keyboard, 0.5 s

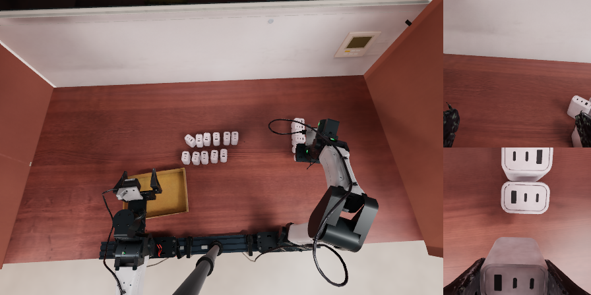R 328 826 283, 2 97 24, 100 0 -9, 43. L -280 728 181, -10 10 99, 99 -2 10, 93. Camera 915, 0 93 36, 100 0 0

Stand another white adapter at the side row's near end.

R> d7 f31 w22 x13
